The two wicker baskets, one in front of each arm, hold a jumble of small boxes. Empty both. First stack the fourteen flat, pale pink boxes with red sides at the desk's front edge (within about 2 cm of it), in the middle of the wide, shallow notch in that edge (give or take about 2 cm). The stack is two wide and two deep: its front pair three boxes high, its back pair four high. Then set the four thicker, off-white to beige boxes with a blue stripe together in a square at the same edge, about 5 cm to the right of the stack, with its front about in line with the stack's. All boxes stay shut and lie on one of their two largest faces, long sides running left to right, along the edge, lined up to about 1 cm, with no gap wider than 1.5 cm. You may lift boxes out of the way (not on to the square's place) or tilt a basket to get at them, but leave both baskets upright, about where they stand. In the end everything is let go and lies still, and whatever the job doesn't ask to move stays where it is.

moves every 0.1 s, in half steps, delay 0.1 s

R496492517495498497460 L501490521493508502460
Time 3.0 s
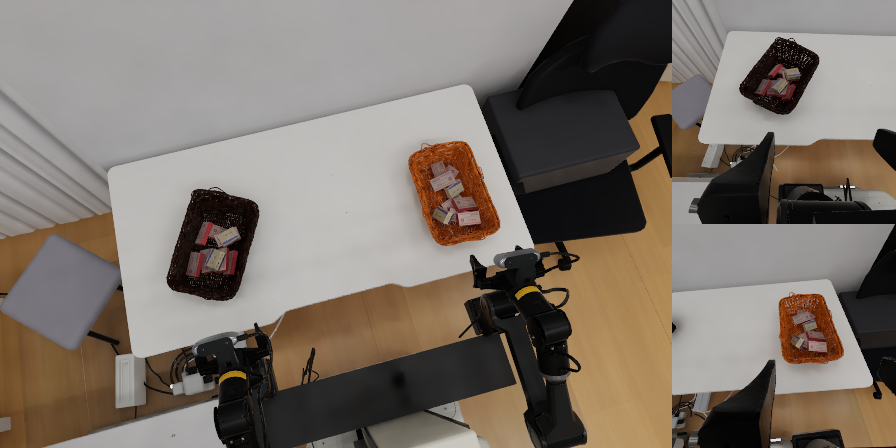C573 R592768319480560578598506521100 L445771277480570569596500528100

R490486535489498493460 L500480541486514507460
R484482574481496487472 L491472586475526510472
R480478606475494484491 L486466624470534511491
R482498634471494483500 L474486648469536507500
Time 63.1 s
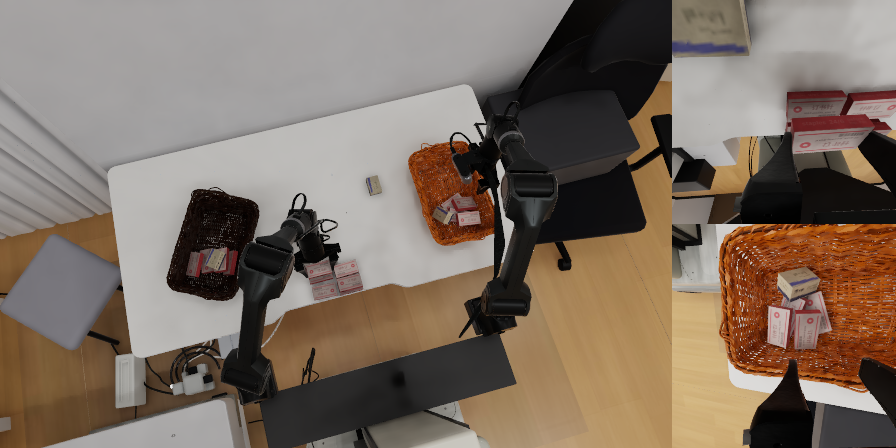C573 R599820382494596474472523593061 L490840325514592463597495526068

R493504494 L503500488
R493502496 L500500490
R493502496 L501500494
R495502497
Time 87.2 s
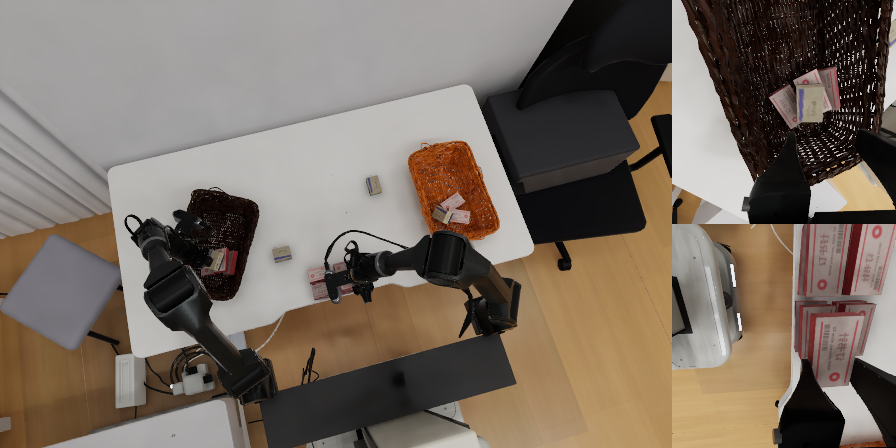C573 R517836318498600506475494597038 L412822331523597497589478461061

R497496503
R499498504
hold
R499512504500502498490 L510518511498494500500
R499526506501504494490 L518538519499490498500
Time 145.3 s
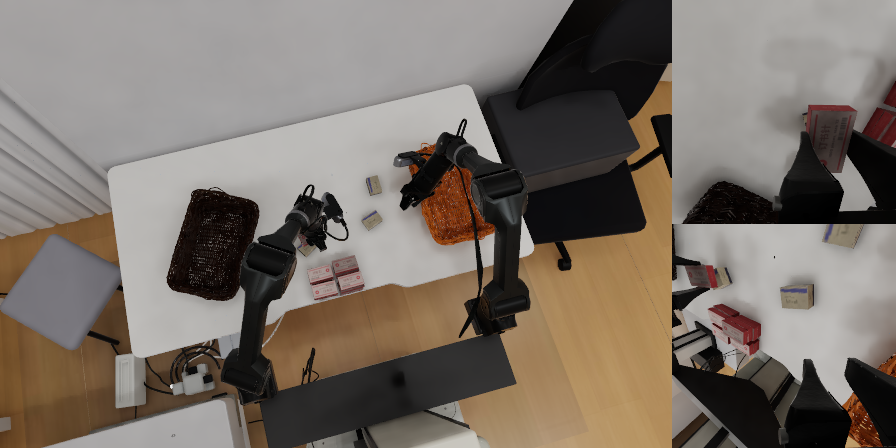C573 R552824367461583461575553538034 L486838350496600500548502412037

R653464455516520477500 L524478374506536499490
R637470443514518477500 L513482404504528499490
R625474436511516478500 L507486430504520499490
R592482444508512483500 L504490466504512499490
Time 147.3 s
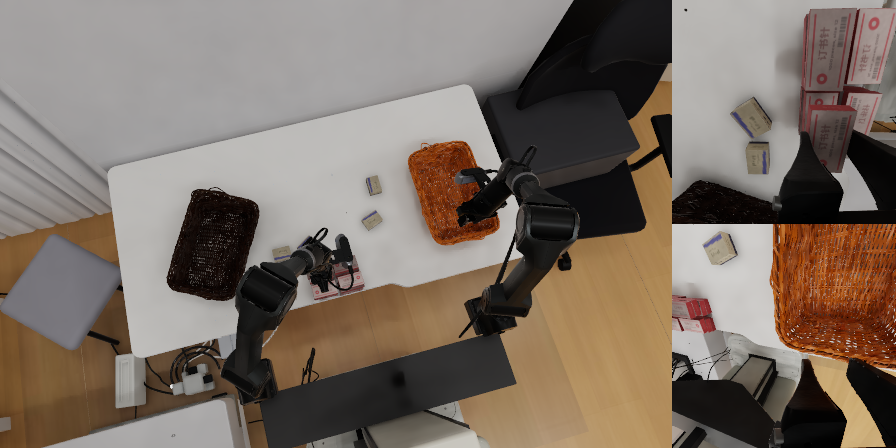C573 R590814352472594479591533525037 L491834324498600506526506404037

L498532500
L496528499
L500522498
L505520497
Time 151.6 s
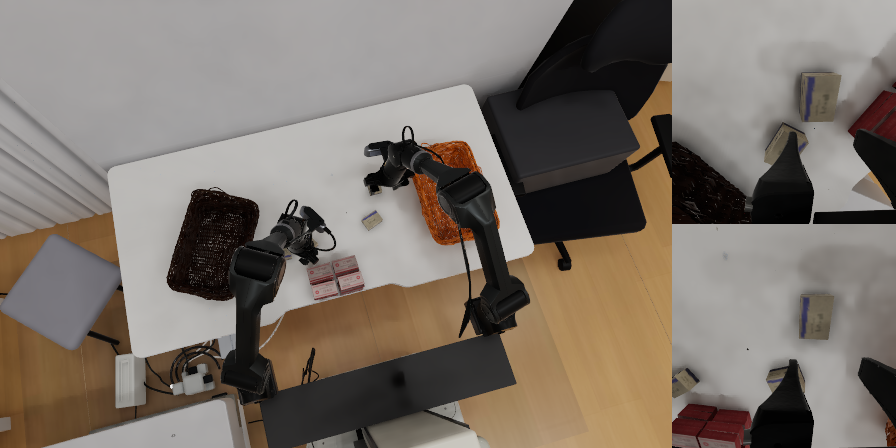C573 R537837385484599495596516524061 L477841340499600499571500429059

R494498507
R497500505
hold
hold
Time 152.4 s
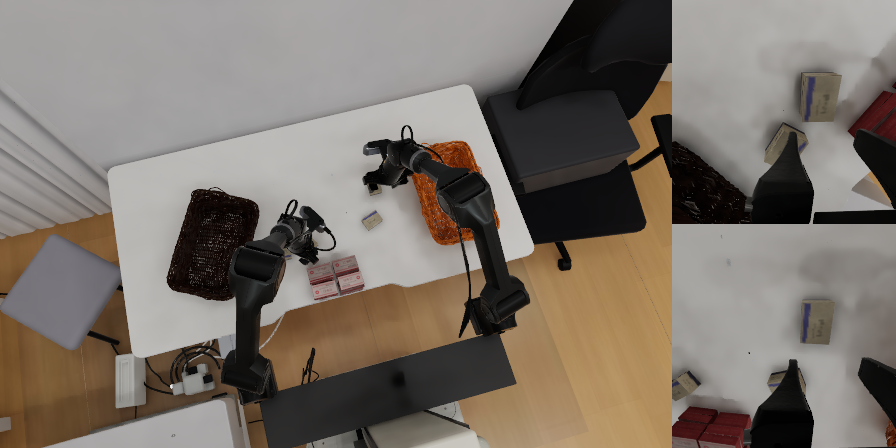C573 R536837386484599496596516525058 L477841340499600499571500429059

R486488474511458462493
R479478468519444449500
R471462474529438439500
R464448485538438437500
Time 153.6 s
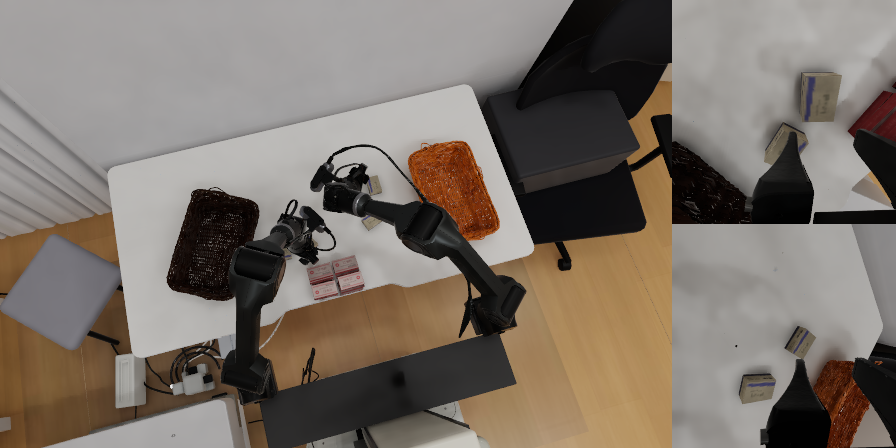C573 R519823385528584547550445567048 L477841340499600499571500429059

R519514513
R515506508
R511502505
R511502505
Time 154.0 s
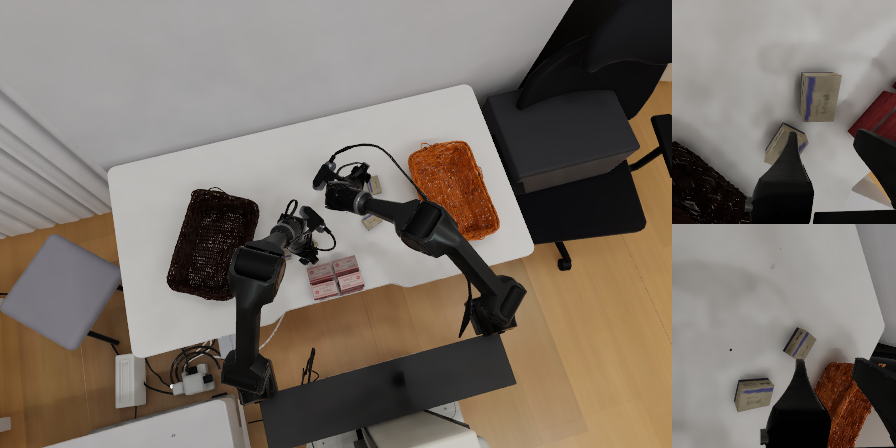C573 R520825386528583547551445567048 L477841340499600499571500429059

R513502505
R513502505
R512500503
R510500502
R506502499
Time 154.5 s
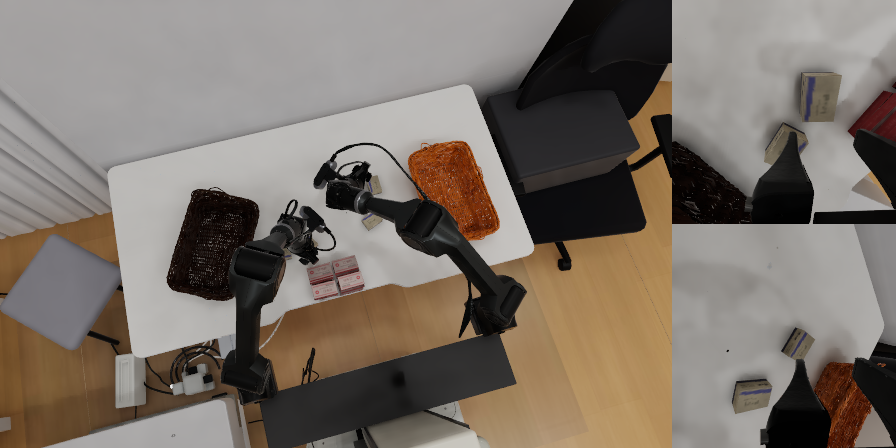C573 R520825387528583548551445566048 L477841340499600499571500429059

R505502497
R505500497
hold
hold
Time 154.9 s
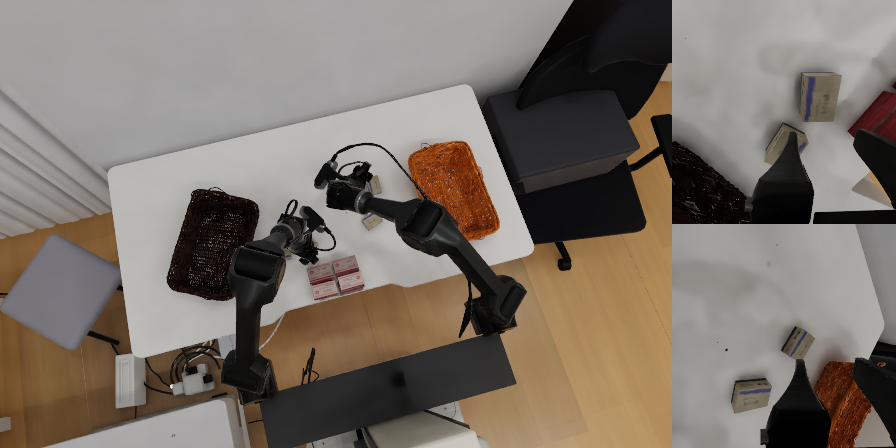C573 R521825387529583547551445566048 L477841340499600499571500429059

hold
hold
R502506490491488496512 L485500501500514500500
R504514483482476489512 L473500502500528502500
R506528466467454484506 L443500498500550502500
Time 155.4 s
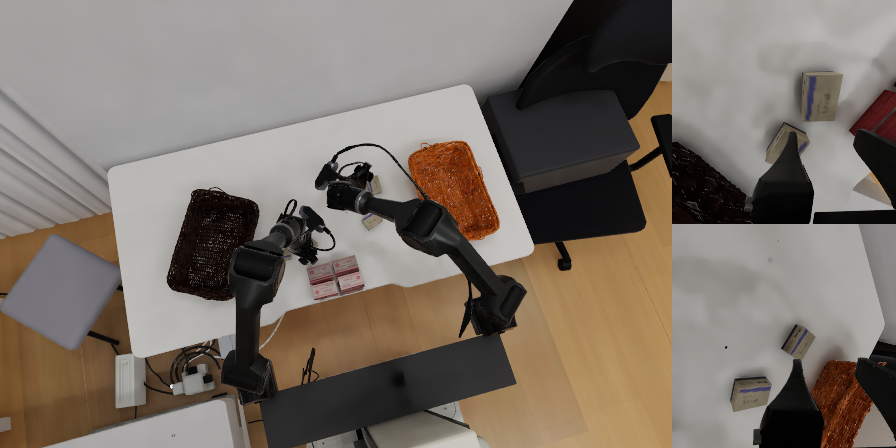C573 R522826386530584546548445568056 L476841340499600499569500427059

R505536456455438481500 L421502495500564502500
R504540450449426481500 L414500491500568502500
R503540445448422483500 L418498490500566502500
R504536443449418488500 L440496492501550502500
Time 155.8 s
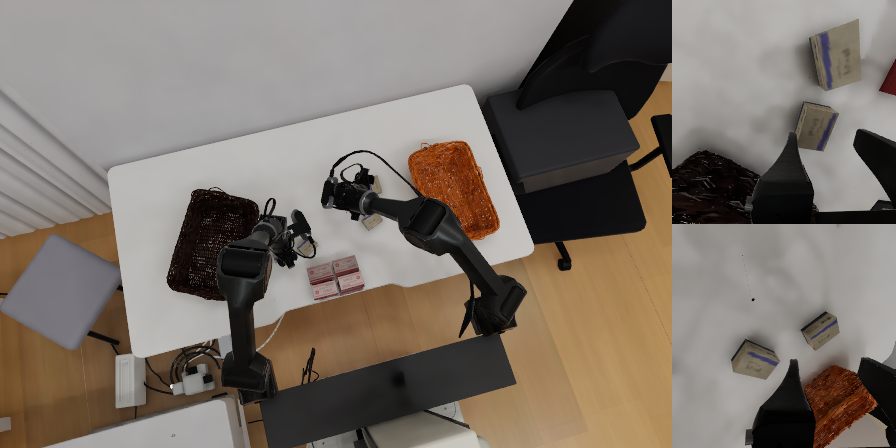C573 R525832379528590534515460591060 L464842339499600499543499410059

R504534443451416490500 L459496492500536502500
R503532445454416495500 L479496495500520500500
R503530445457416500500 L490496498500510500500
R502536457466432504500 L497496497
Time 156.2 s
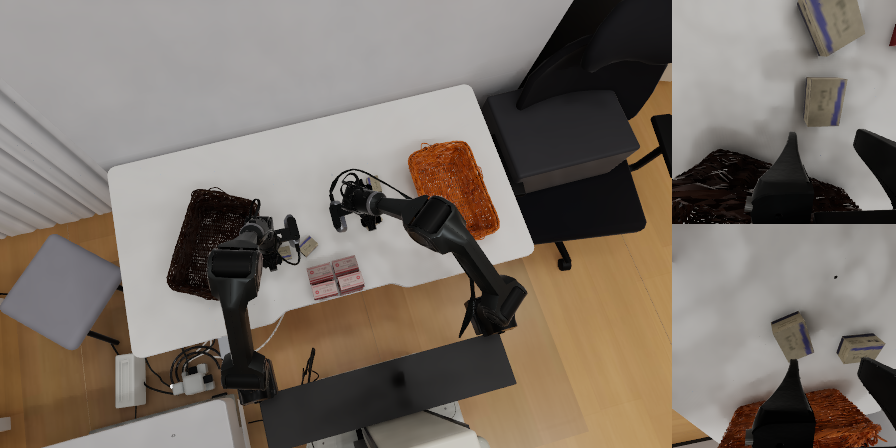C573 R528838369524595519470489595060 L457842339499600499525499403059

R501542471476446506500 L499496496
R498540489488470505500 L501496496
R498540500495486505500 L501498496
R498536500497496503500
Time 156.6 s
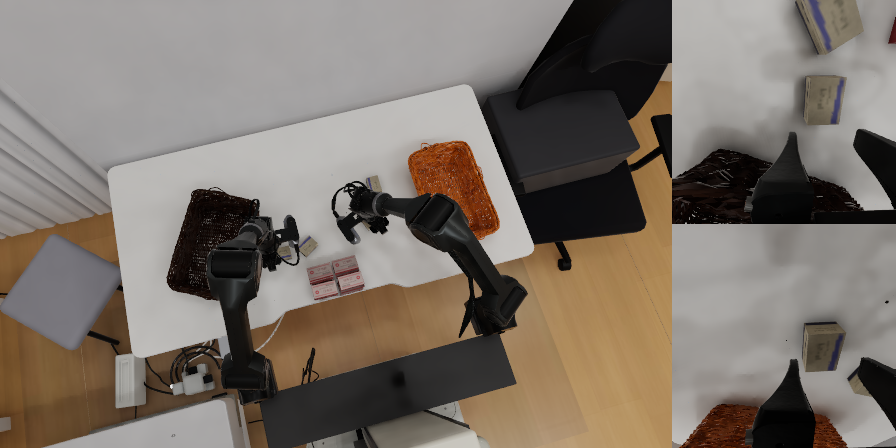C573 R529844365519598512445500584060 L457842339499600499524499403059

R498530500
R496520501
R494512501
R493508502
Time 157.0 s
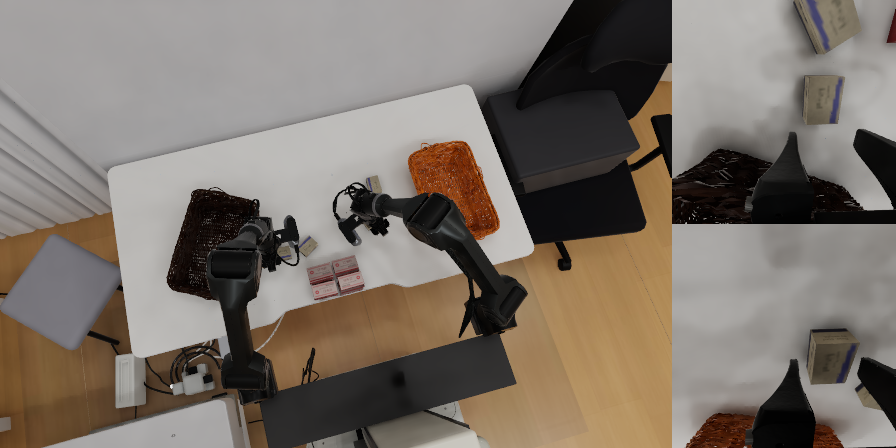C573 R530848365519598511445501583060 L457842338499600499524499403059

R493506502
R493506502
R493506502
R493504502
R496502501
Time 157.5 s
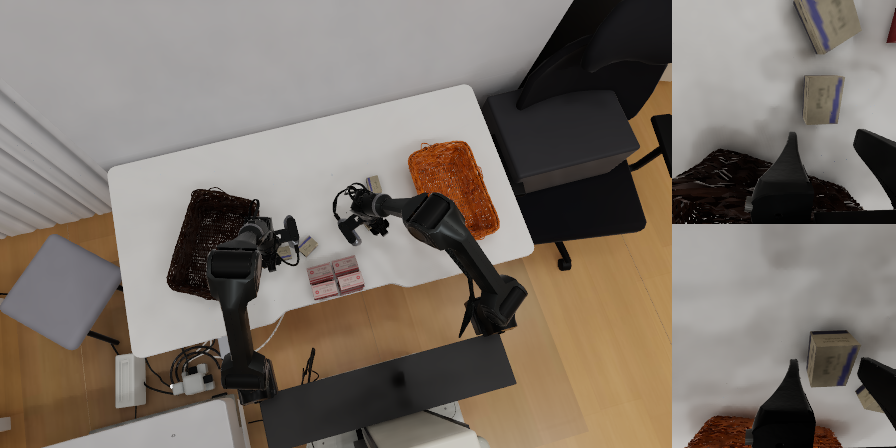C573 R530848365518598511445501583060 L457842338499600499524499403059

hold
hold
hold
hold
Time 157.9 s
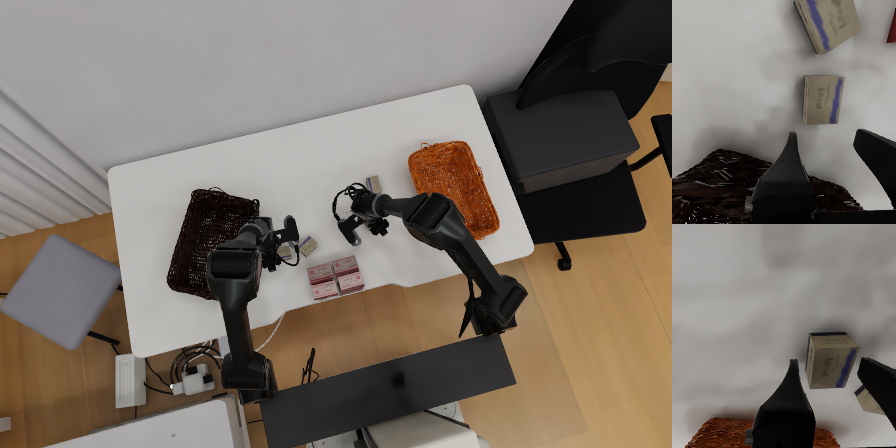C573 R529849365517598511444500583060 L457842338499600499524499403059

R498500500500500500460
R498500500500500500460
R498500500500500500460
R498500500500500500465
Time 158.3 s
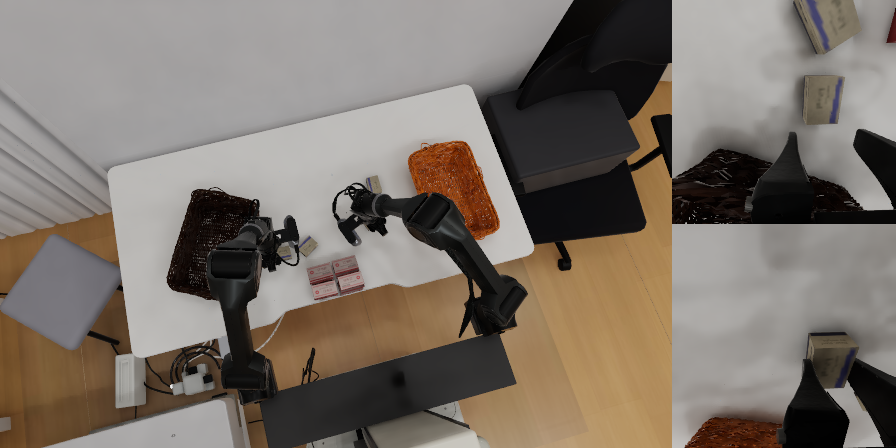C573 R529849365517598511444500583035 L457842338499600499524499403059

R500500500500500500465
R500498500500500500465
R499488498
R498476493
R505454479500506500490
R515436463500512500490
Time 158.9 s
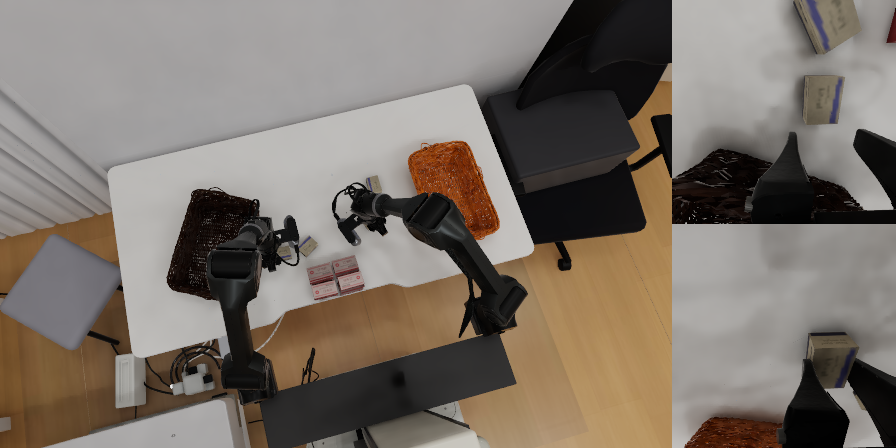C573 R529847365517598512444499583035 L457842338499600499524499403059

R542446420500522500490
R561468383500530502490
R578486365500534502490
R580492365499534504490
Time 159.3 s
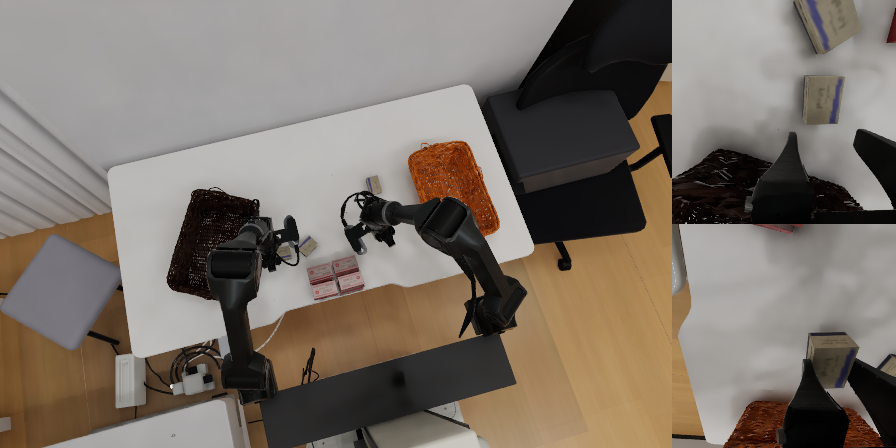C573 R536839352518598509455500589035 L457842338499600499524499403059

R578490383500532502490
R575490397500528502490
R560492424501520502490
R547494443501512502490
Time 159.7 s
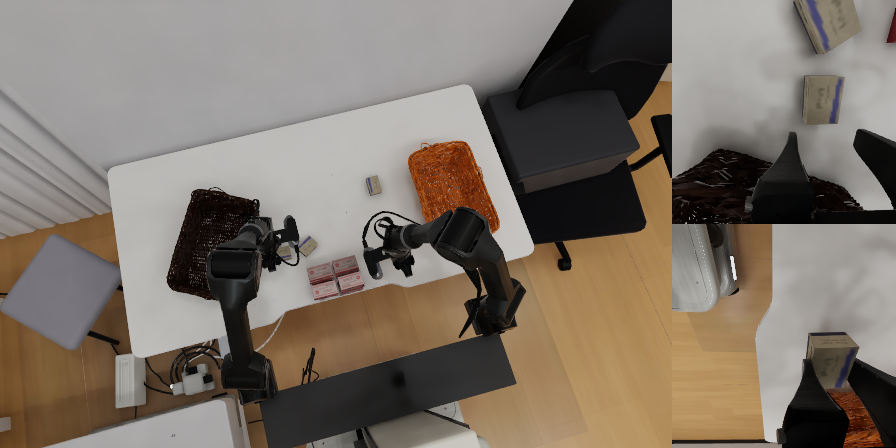C573 R548838335519598505470501596035 L457842338499600499524499403059

R524494469
R512496484
R506496493
R505496495
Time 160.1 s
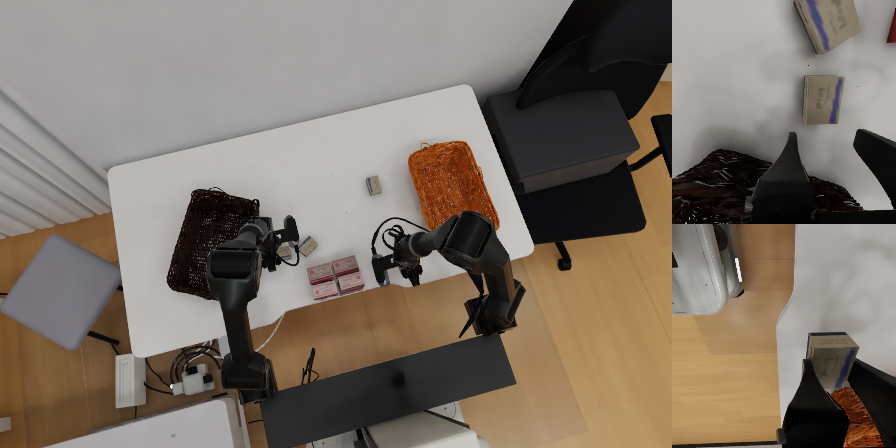C573 R553838329518598505476500597035 L457842338499600499524499403059

R505496495
R505498495
R505498495
R503498497
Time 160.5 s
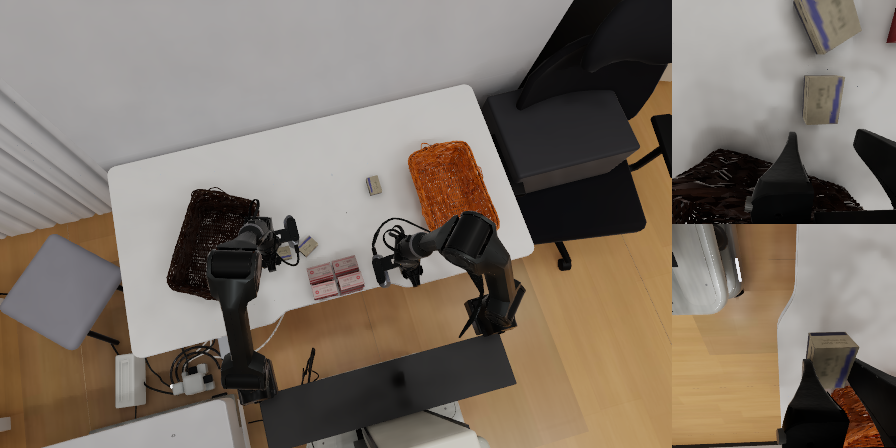C573 R554837328518598505476499597035 L457842338499600499524499403059

hold
hold
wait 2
R501516502500502502490 L518498502
R503530505499502504490 L536498503
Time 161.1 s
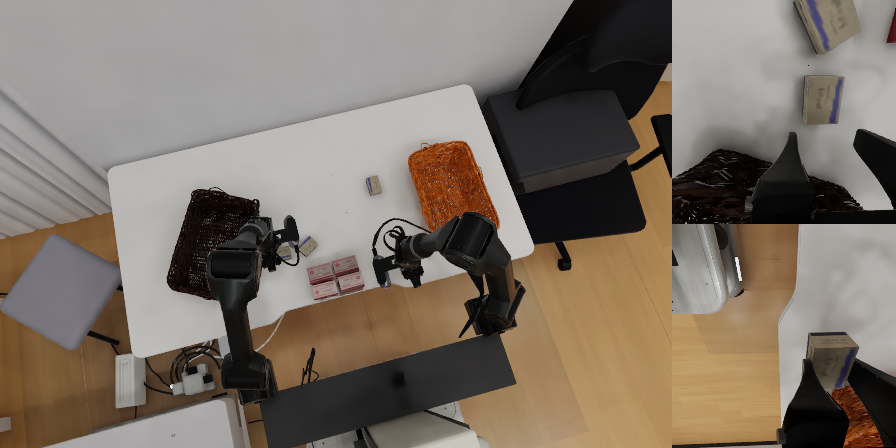C573 R554837328518598505475499597035 L457842338499600499524499403059

R505542505 L546510507
R507546506 L546522513
R505542503 L529532515
R506536501 L516538512502502500500
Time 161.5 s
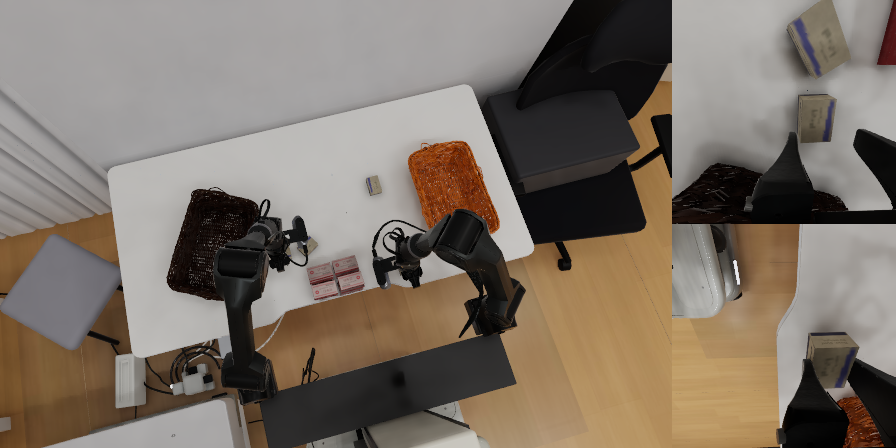C573 R554843328516599505475499597035 L463843338499600498524498403059

R504530501 L506532510
R502524500 L502528509
R502516500 L502518509
R501510502 L502510507
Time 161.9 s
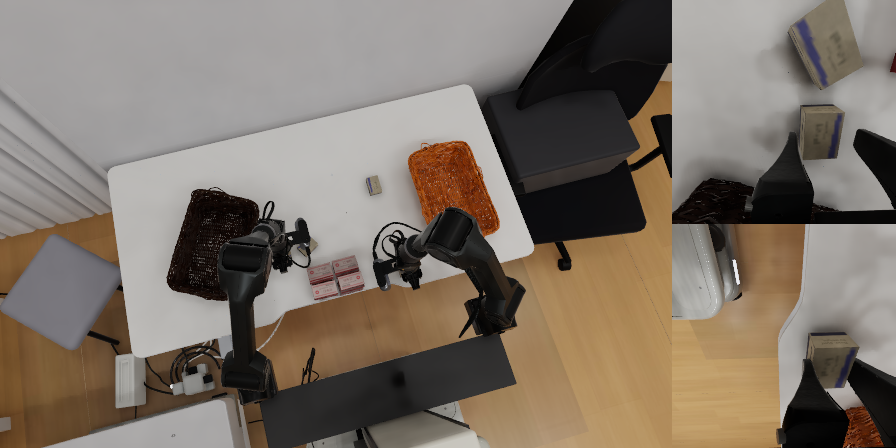C573 R554847328516599505475499597035 L464848338499600499524499403059

R501506502 L502506507
R501506502 L502504507
R501506502 L502504507
R501506502 L502504507
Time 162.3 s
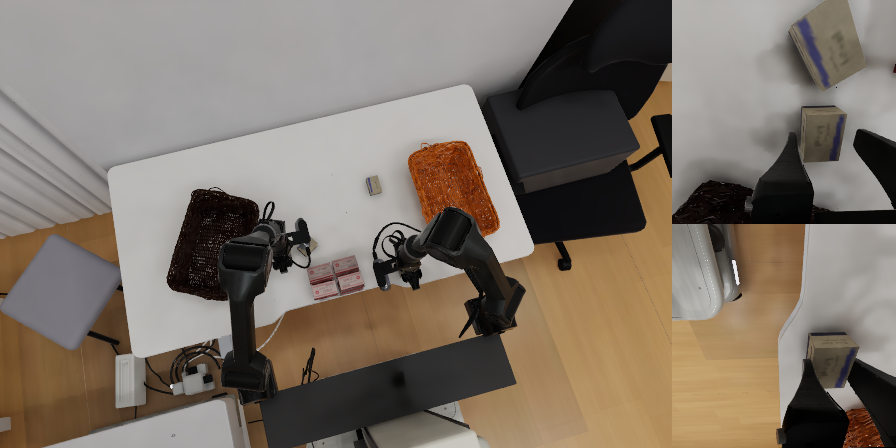C573 R554847328516599505475499597035 L464848338499600499524499403059

R501504502 L502502507
R499502504 L503502505
R497500503
R497500503
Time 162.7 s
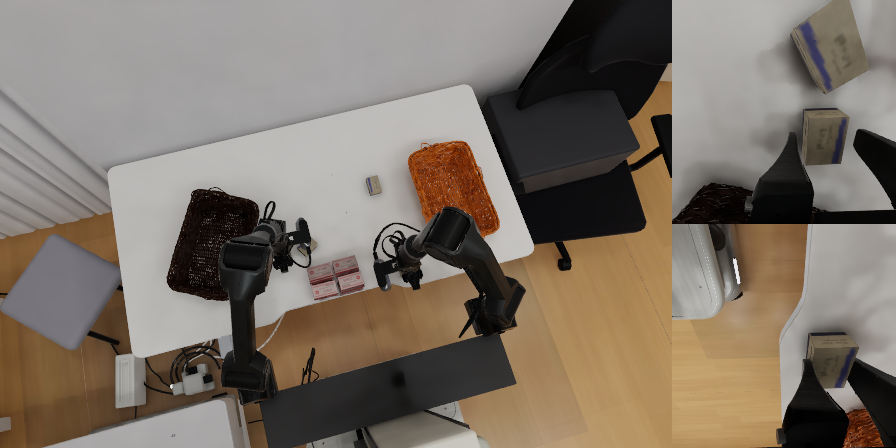C573 R555848328517598505476499597036 L464849339499600499524499403059

hold
hold
hold
hold
R500500500500500502514 L500500500500500500460
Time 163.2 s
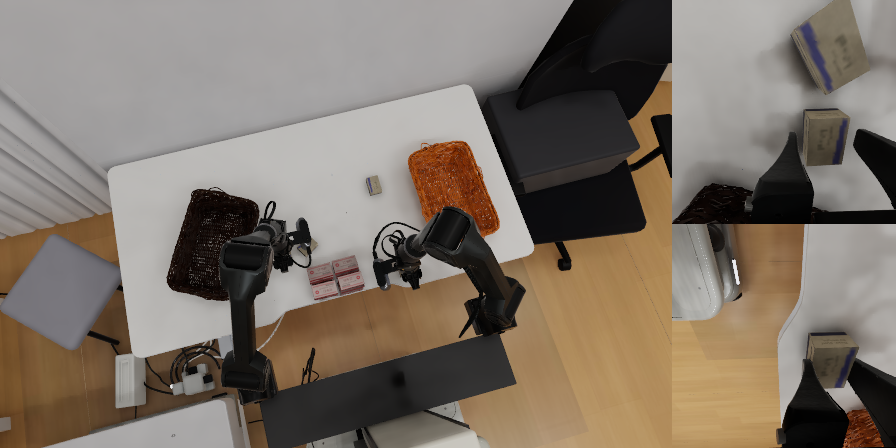C573 R554848328516599505476499597036 L464849339499600499523499403059

R500500500500500500512 L500500500500500500460
R500500500500500500510 L500500500500500500460
L500500500500500500465
L498500500500500500466
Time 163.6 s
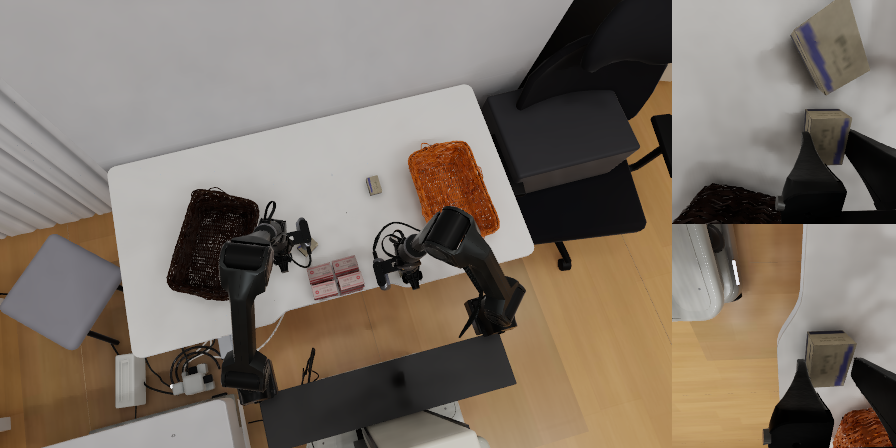C573 R554848328516599505476499597046 L464849339499600499523499403035

L498500500500500500466
R503492497 L499494498
R507482498500500498500 L499486498
R506464499 L501478496
R510448500499500496500 L503468497498498500490
R496434540497502495500 L509448496
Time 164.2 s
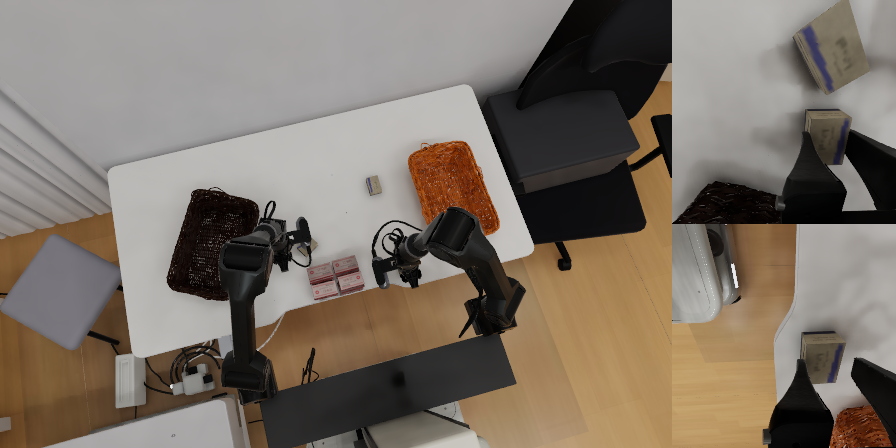C573 R553845329514599506476498597046 L465848340499600500523501403035

R483426578 L516430492
R459448618496504499500 L531412491
R443472634495502503500 L544400490
R447498643495502505529 L564400489
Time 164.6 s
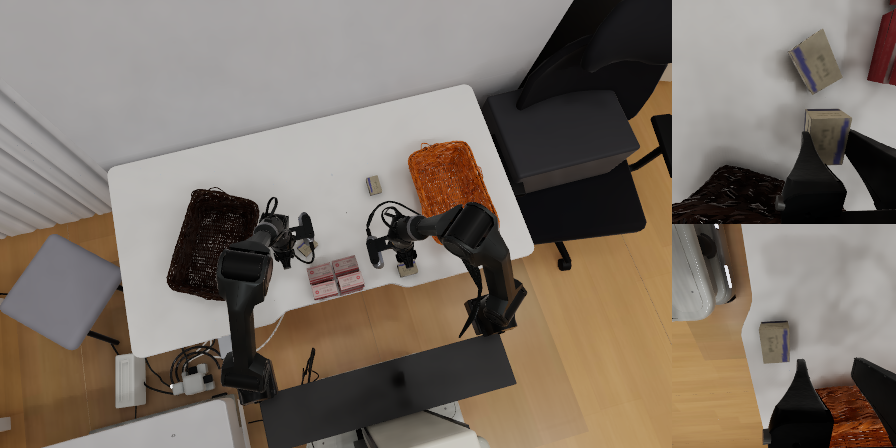C573 R547835344514599505478498597046 L468837340499600500524500403035

R455512643492500506530 L579404486
R468518647490498508516 L603426482498496500490
R476518649489498510500 L621446478
R491516640491496512500 L637468471499496498490
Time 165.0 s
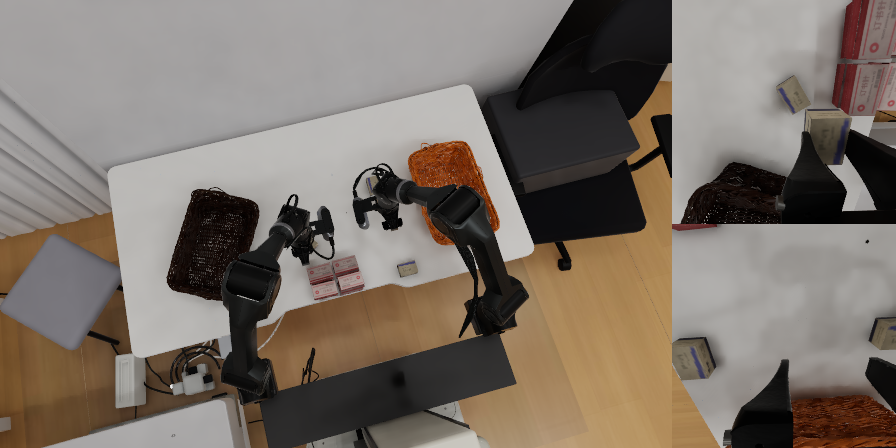C573 R539838370509600503478499598075 L483824339499600500524500403035

R501514630490494514500 L644482467
R507510598493496511500 L647502462
R510506570494496509500 L647514455
R507502532495498505500 L645532455498498500490
